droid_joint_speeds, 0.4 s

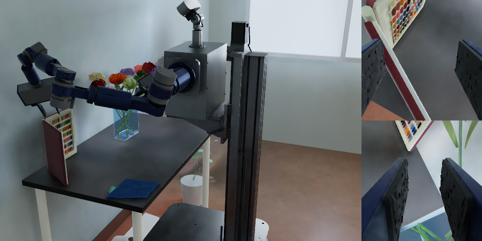R joints -89 57 85 -143 49 68 -38, 465 -154 231, 65 60 -46, 75 -42 52, 23. L joints -20 54 14 -65 -131 73 32, 612 275 298, 13 -53 -84, -85 -50 19, 51. Torso joints 507. Base. Camera -491 1565 844, 35 -87 -34, -93 -37 0

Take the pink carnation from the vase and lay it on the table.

[0.27, -0.09, 0.05, 0.05, 0.24, 0.18, 0.01, 0.74, 0.08, -0.09, -0.10, 0.02, -0.10, 0.03, 0.26, 0.40, 0.000, 0.000, 0.000, 0.000]
